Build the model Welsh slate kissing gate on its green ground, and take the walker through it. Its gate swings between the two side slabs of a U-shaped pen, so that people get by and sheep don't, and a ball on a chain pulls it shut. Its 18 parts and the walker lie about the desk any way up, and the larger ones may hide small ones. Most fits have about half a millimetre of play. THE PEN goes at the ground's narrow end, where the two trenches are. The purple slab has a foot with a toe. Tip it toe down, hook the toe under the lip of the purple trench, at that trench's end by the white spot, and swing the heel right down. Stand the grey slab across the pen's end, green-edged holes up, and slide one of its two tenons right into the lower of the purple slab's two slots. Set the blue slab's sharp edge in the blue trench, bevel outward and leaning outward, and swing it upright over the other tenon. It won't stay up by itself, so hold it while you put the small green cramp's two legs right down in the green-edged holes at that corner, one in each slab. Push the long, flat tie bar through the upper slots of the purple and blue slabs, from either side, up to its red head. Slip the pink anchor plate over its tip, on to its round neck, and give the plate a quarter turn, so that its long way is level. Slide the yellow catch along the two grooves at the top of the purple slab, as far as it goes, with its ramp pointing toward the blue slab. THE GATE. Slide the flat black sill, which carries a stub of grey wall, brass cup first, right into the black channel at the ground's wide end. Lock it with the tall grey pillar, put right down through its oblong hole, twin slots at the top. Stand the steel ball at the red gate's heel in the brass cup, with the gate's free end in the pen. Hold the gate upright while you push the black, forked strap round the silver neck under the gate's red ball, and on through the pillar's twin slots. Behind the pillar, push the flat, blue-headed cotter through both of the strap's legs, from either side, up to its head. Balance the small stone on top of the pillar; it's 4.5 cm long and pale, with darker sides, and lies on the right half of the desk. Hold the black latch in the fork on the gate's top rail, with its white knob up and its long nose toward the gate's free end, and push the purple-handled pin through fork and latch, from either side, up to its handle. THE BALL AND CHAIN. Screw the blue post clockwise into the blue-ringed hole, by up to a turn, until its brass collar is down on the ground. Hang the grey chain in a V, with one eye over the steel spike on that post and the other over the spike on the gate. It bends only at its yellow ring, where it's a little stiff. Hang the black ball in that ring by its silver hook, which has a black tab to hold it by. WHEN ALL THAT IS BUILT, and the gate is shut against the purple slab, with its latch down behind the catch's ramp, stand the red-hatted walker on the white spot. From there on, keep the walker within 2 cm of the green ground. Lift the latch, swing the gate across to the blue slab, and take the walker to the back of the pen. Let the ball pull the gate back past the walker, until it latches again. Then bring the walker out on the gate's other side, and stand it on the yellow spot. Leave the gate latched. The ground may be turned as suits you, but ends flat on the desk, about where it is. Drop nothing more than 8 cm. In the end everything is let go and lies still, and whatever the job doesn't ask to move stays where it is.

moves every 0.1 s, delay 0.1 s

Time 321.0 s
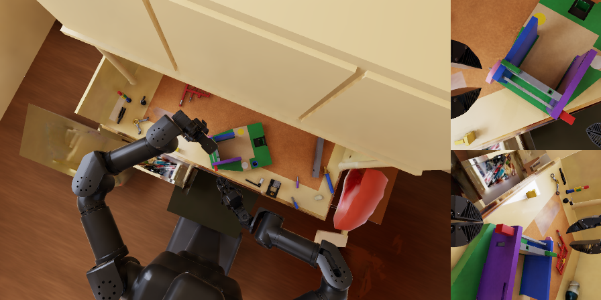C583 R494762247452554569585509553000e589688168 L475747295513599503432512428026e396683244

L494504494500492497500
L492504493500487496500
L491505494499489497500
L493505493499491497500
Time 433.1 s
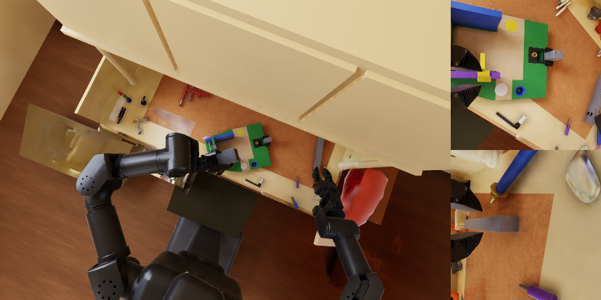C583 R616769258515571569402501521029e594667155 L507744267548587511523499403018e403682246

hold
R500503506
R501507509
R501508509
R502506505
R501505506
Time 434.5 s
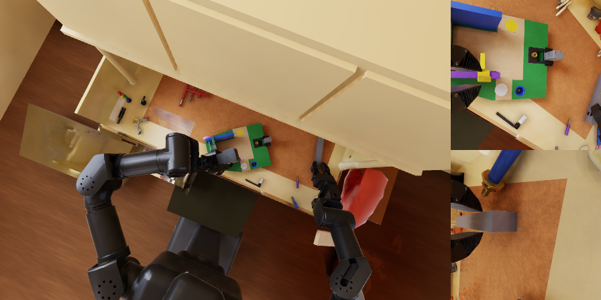C583 R617775265514571569402501519029e591673163 L507744267548587511523499403018e403682246

R501503503
R501503503
R501502503
R500502503
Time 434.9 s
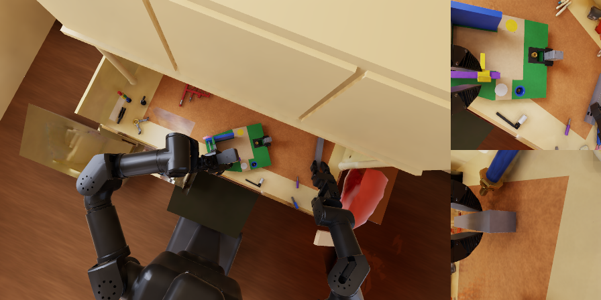C583 R617776266514571569402501519029e590674164 L507744267548587511523499403018e403682246

R500502502
R500502501
R501502502
R500502502
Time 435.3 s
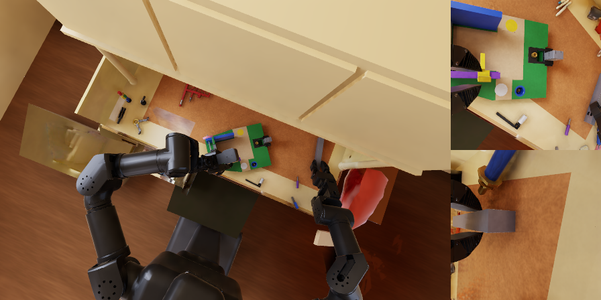C583 R617777267514571569402501519029e590675165 L507744267548587511523499403018e403682246

R500502502
R501502502
R501502502
R501502501
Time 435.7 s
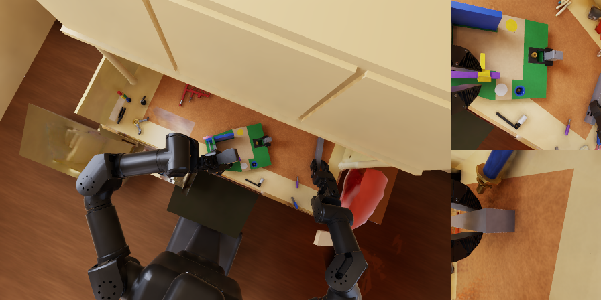C583 R618778268514571569402501519029e589676166 L507744267548587511523499403018e403682246

R500502502
R500501502
R500501502
R501501501500500500471
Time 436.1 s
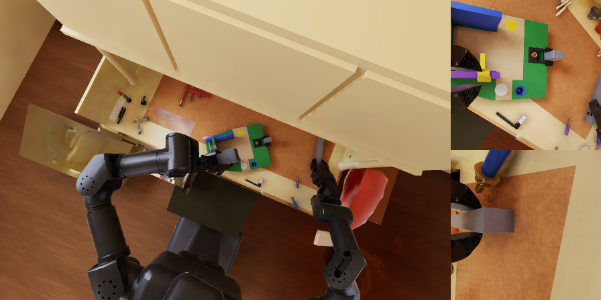C583 R618778269514571569402501519029e589676167 L507744267548587511523499403018e403682246

R500501500500500500471
R500501499500500501478
R500501499500500501478
R501501499500501500478
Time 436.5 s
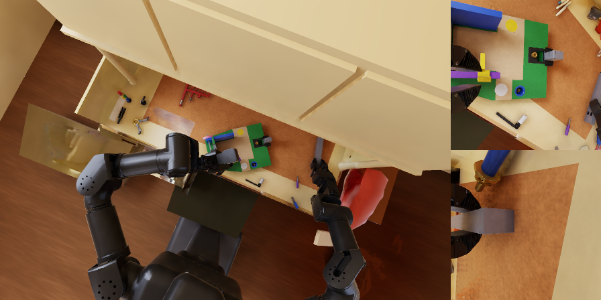C583 R618779269513571570402500519022e589677167 L507744267548587511523499403018e403682246

hold
hold
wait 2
R499494499
R499488500
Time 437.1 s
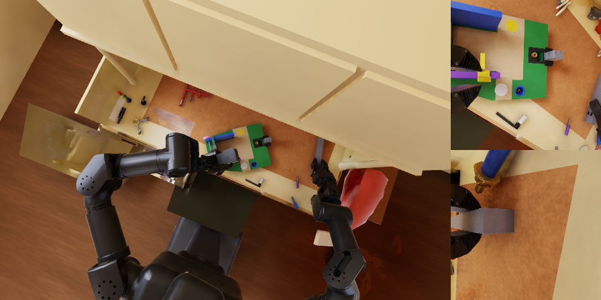C583 R618779269514571569402500519022e589677167 L507744267548587511523499403018e403682246

R501489501
R502486503
R501485501
R502481503
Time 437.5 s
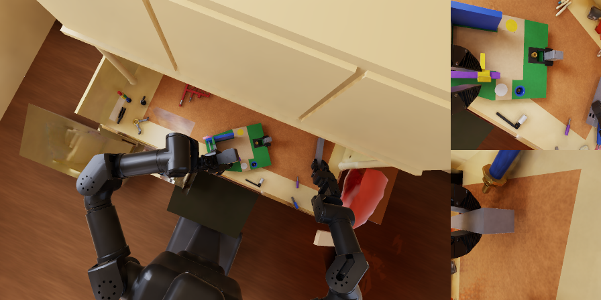C583 R617775268514571569402500519022e590674166 L507744267548587511523499403018e403682246

R502485502
R502485502
R501484501
R502487502
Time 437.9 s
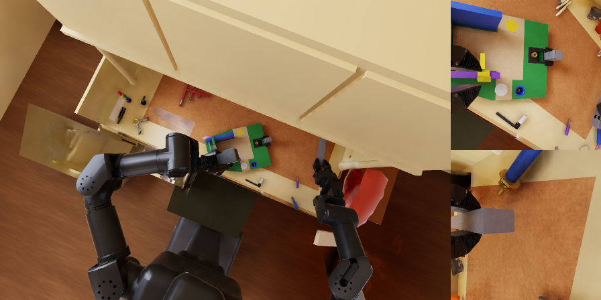C583 R617770269514571569402500519022e590671165 L507744267548587511523499403018e403682246

R502493502
R501497501
R501497501
R502497501
R502498501
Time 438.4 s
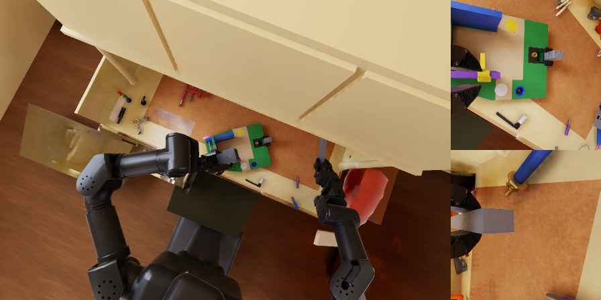C583 R617768269514571569402500519022e590669164 L507744267548587511523499403018e403682246

R501498501
R501498501
hold
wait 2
R498497497500502502490 L499500496498498498540
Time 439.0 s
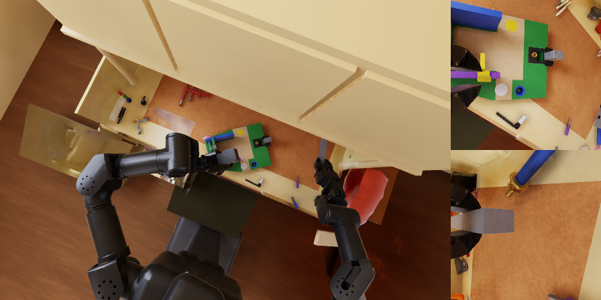C583 R618768269514571569402500519022e590669164 L507744267548587511523499403018e403682246

R495493495500504505490 L499500491496495497540
R493492494500508509490 L498502488494491496540
R492493495500511511490 L498503486492489494524
R493496497500507508490 L498503490494492496512
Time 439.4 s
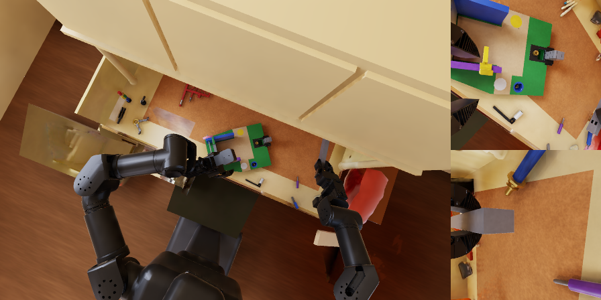C583 R617765267514572568405492529022e591668161 L507744263552585510532491406061e399684245

R493496497500506508490 L499503490495493497505
R492495494500509510490 L500502487494491495500
R492494495501508509490 L498504487493491495500
R490494495501507509490 L500505486493492496500
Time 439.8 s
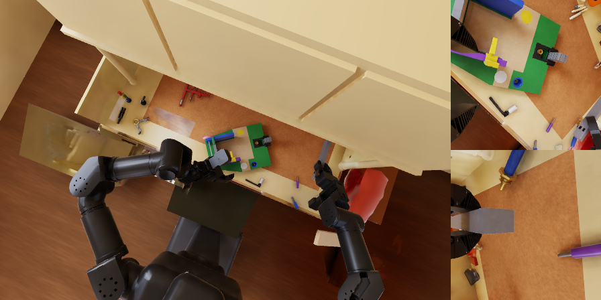C583 R615764264513574566410481540022e592667158 L506744259556582510543481412069e394687243

R490494493500509510490 L501504486493491495500
R490494494500508509490 L501504486494491496500
R489494494500508509490 L502505487494491496500
R488494492500509510490 L504504486493491495500
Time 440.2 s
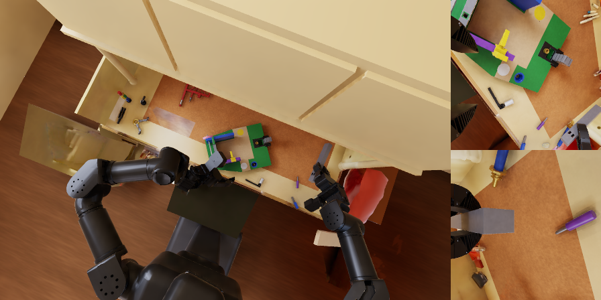C583 R612762262512576564419470551022e594666153 L507746254560579510553470420069e389691241

R489493494501508509490 L502505488493492496500
R489493494501507509490 L504504490494492496500e494515495
R488493493500508509490 L506504492494491495500e495517495
R488493493500508509490 L506505490493491495500
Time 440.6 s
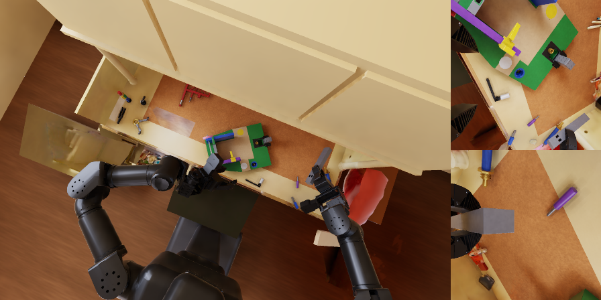C583 R609759258510577563431460560022e596666148 L509747250564576511560460431069e386696239

R487492494501508509490 L506506492493491496500
R487493494501509509490 L507505493493491496500
R486493494500508510490 L508505494493491496500
R486493493500507510490 L509505496493492495500
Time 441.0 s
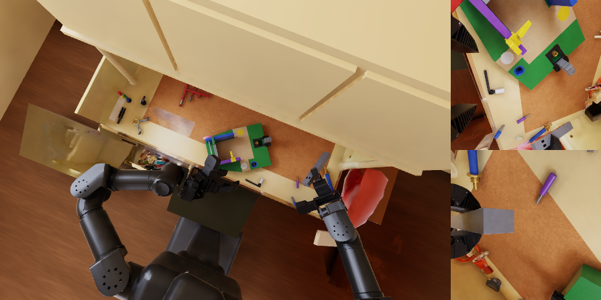C583 R605757255508578562446452569022e597667143 L512748248567573514566450444069e385701238

R487492493501508509490 L510505498493492495500
R486493493501508509490 L510504499494491496500
R489495497500504505490 L506503497496495498500
R490495497500505505490 L507503499496495497500
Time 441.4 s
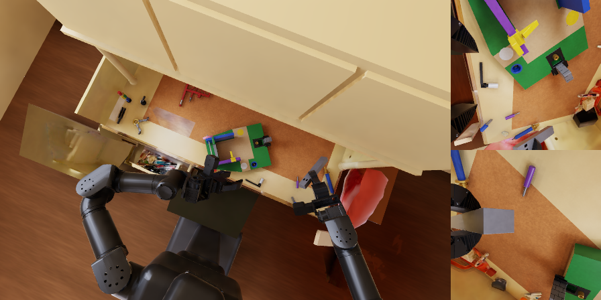C583 R600755252506579561460446574022e598668138 L515750248570570516569441457069e387705237

R488493495501507508490 L510503503495492496500
R485493494501508509490 L512504501493492496500
R490495497500505506490 L507503500496495497500
R488495497500504506490 L507503504496494497500
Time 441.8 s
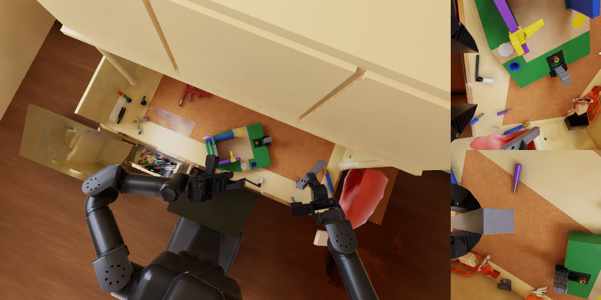C583 R597753250505580560473443577022e599669134 L519751249572567518569435468069e389709237

R488494495500507508490 L510503506494492496500
R485493494501508509490 L512504506493492495500
R489494497501504506490 L507503504496495497500e506513497
R489495497500504506490 L507503505496495498500e507513497
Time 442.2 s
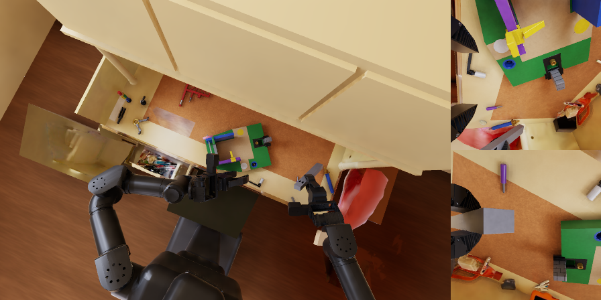C583 R593751248502580560487441579022e599670131 L523752251573565521568429480069e392713236

R488494496500507507490 L510502508495492496500
R485493496501507508490 L511503509494491496500
R488495497501504506490 L507503504496495497500
R489495498500505506490 L507502506495494497500
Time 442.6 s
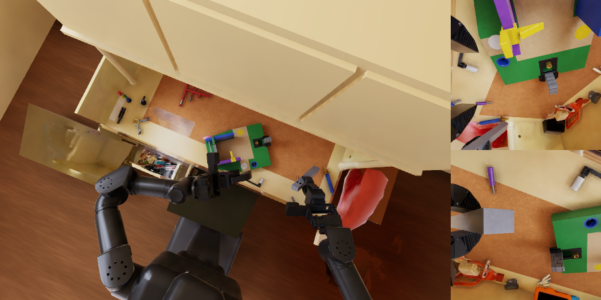C583 R589749246500580560500440580022e599671128 L526753254574563524566425491069e395718235

R487493497500508508490 L508502510494491496500
R484492496501508509490 L510503510494491495500
R484493497501508509490 L509503508494491496500
R484493497500508509490 L507502508493491496500
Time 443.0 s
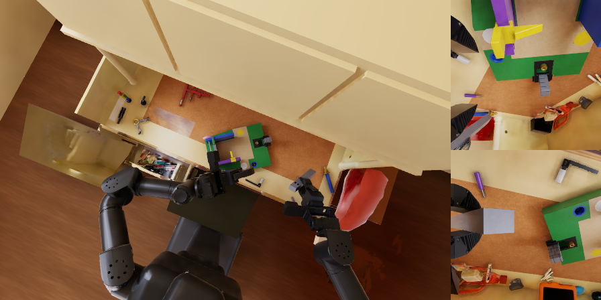C583 R585747244498580560516441579022e599671127 L529753258575560528561421505070e399721234

R485493498500507509490 L507501506494493496500
R485493498501508509490 L505502506496495497500
R485493498501509509490 L505502505497496498500
R484495497500507509490 L503501505498496499500
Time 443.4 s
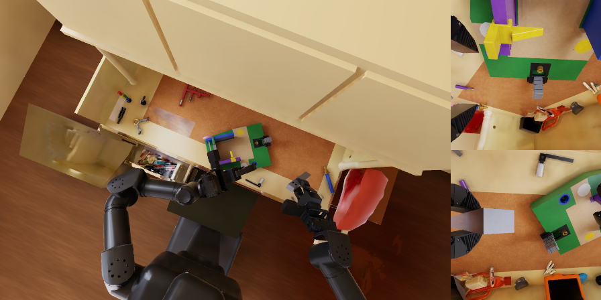C583 R580744243495579561534444576022e599671126 L532754261575559531557419516070e402725234

R485495499500508509490 L502500502
R485494499500509510490
R486494500500507508490 Le500504497
R486495501501508508490 Le500504497
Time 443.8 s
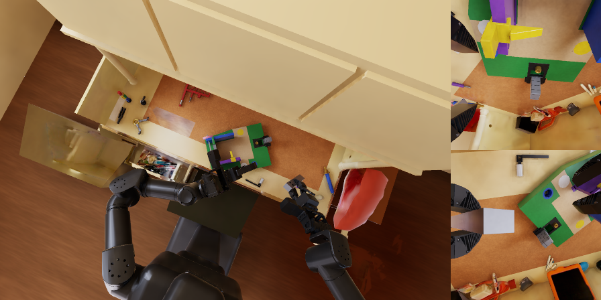C583 R575742242492579561551450570022e599671126 L532754262574559532556419519070e403726233

R484496501500509510490
R486496500500507508490
R488495502500507508490
R485496502500509510490
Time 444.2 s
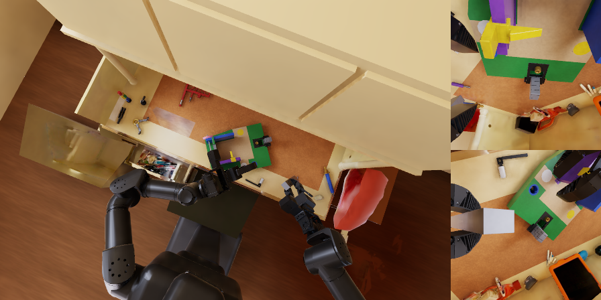C583 R570740243490577563566458562022e599670128 L532754262574559532556419519070e403726233

R489496503500507508490
R489496503500508508490
R488495505500510510490
R490497504500507508490
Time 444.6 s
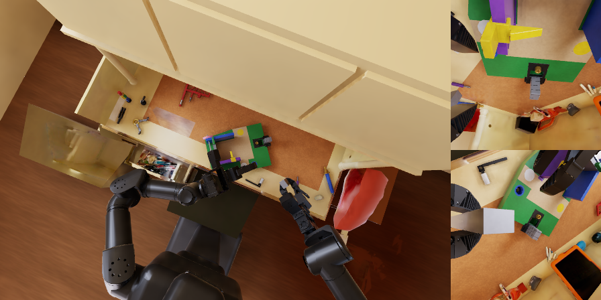C583 R565739244488576564579468553022e599669130 L533754262574559532556419519070e403726233

R491497505501508508490
R487496506500510511490
R490497506500507508490
R492497507500508508490
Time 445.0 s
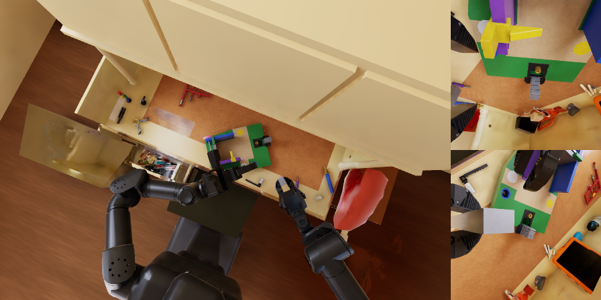C583 R561737245486574566588479542022e599669132 L533754262574559532556419519070e403726233

R488497507500510511490
R491497506500507508490
R492498507500508508490
R490497510500510510490
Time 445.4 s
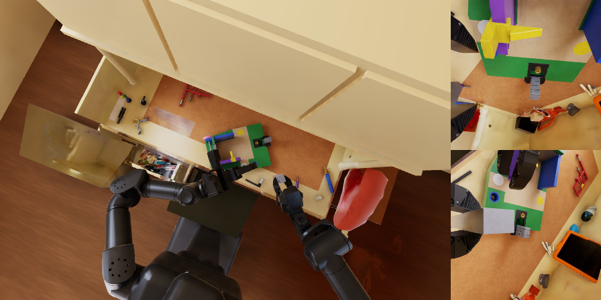C583 R558736248486573567595491530022e599669134 L533754262574559532556419519070e403726233

R491499507500507508490
R493499508500503503490
R492499510
R490497512
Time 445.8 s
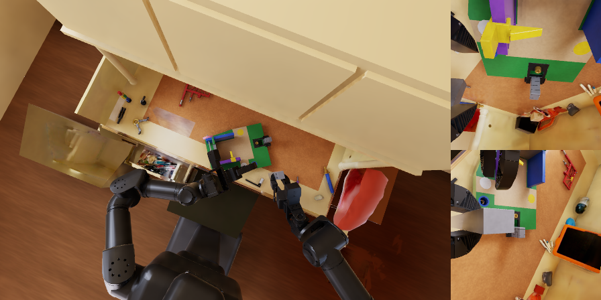C583 R555735251485572568598499522022e598669137 L533754262574559532556419519070e403726233

R491498512
R491498513500501501490e498502514
R491498513e498502514
R491499510
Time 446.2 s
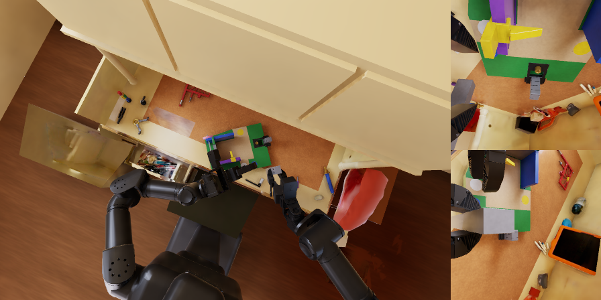C583 R552734256486571568598499521022e597668143 L533754262574559532556419519070e403726233

R493499511
R495500513
R495500514
R494500514
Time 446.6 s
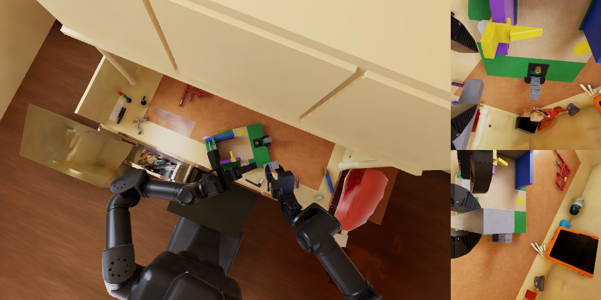C583 R550734261486571568598499521022e596667149 L533754262574559532556419519070e403726233

R493500514
R494500515
R494500515
R494500513
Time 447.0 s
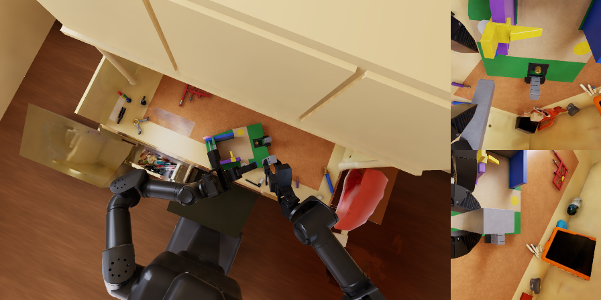C583 R548734267486572568598499521022e594666154 L533754262574559532556419519070e403726233

R495501513
R497502514
R497502515
R497501515
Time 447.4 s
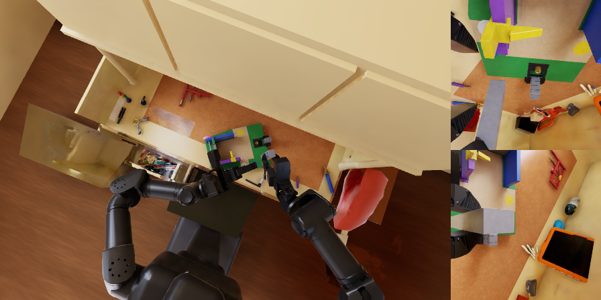C583 R547734272486572568598499521022e591666159 L533754262574559532556419519070e403726233

R497501515
R497502515
R497502515
R498502513
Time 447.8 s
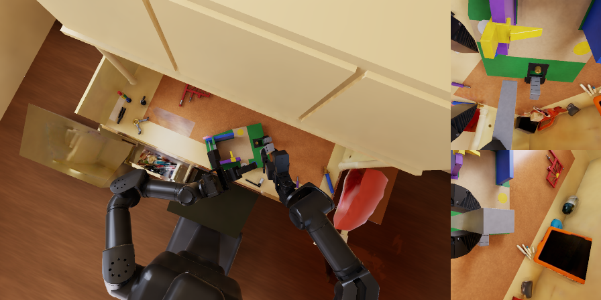C583 R546735278486572568598499521022e589666164 L533754262574559532556419519070e403726233

R499503513
R499505513
R499506512
R499506510
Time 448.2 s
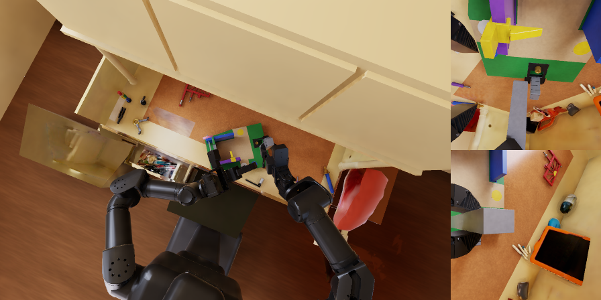C583 R546736284486571568598499521022e586666169 L533754262574559532556419519070e403726233

R499505509
R499505509
R500504508
R499504507
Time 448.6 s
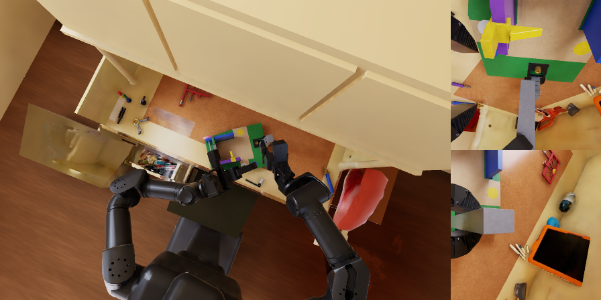C583 R546738287486571568598499521022e584667172 L533754262574559532556419519070e403726233

R499504506
R499504505
R499504505
R498502503
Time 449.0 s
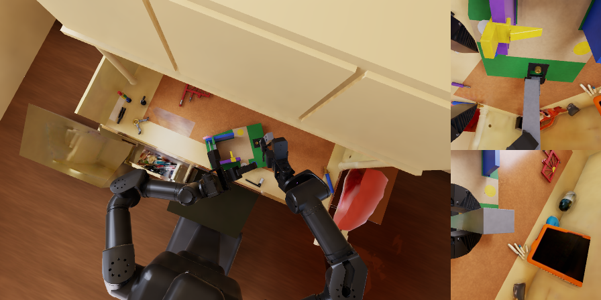C583 R546739290486571568598499521022e583668174 L533754262574559532556419519070e403726233

R498503502
R499504502
R499505502
R498505502
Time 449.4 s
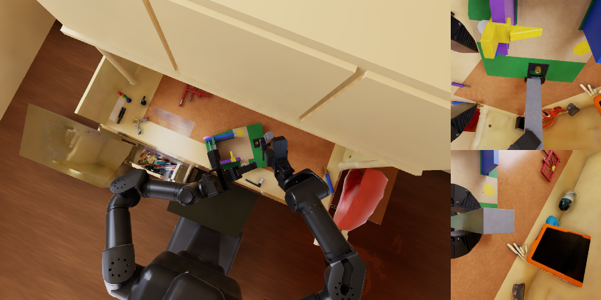C583 R547739290486571569598499521022e583668174 L533754262574559532556419519070e403726233

R498504502
R498504502
R499503502
R498504501
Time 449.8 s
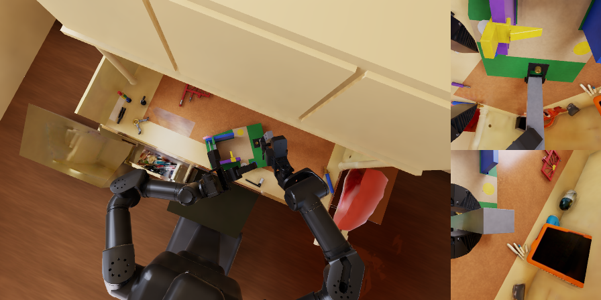C583 R547741291486571568598499521022e582669175 L533754262574559532556419519070e403726233

R498504501
R498504501
R499503502
R499503502
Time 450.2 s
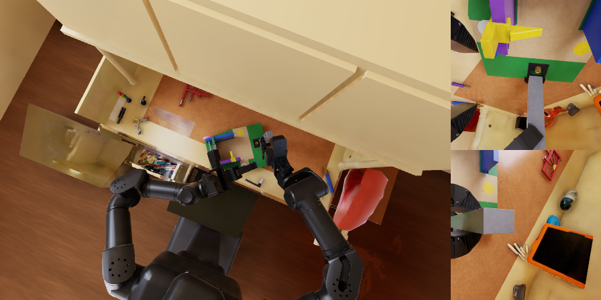C583 R547742292486571568598499521022e582669176 L533754262574559532556419519070e403726233

R498504502
R498504501
R498504501
R498502501
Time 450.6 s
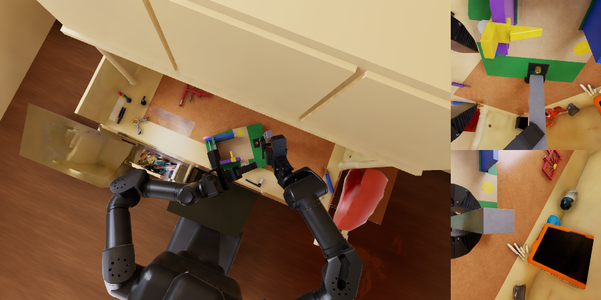C583 R547743292486571568598499521022e582670176 L533754262574559532556419519070e403726233

R498501500
R498501500
R498501500
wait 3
R499501500
R499501500
R500502499
R500503500
R500504500
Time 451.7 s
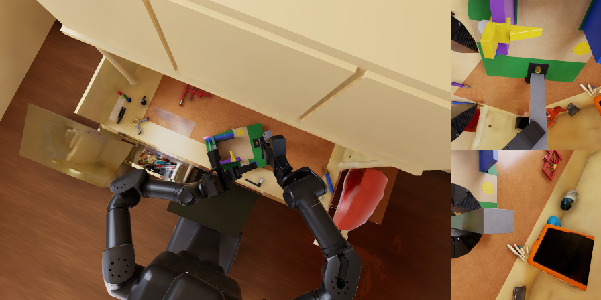C583 R546743292485571569598500521022e582670176 L533754262574559532556419519070e403726233

R501504499
R501502500
R501502500
R501503500
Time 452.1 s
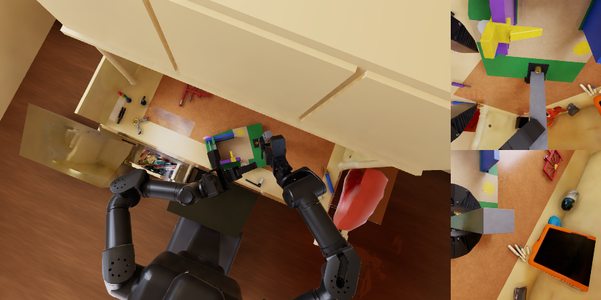C583 R546744292485571568598500521022e582671177 L533754262574559532556419519070e403726233

R501504500
R501504500
R501503499
hold
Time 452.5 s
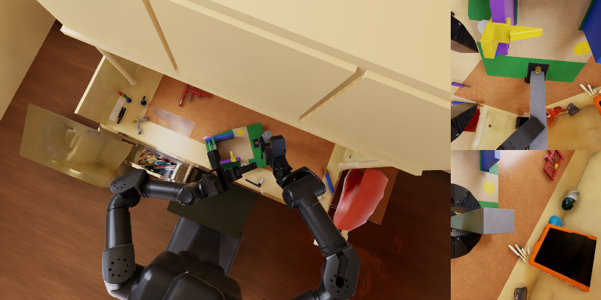C583 R546745292485571569598500521022e582671177 L533754262574559532556419519070e403726233

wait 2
R500502500
R500503500
R501503500
R500503500
hold
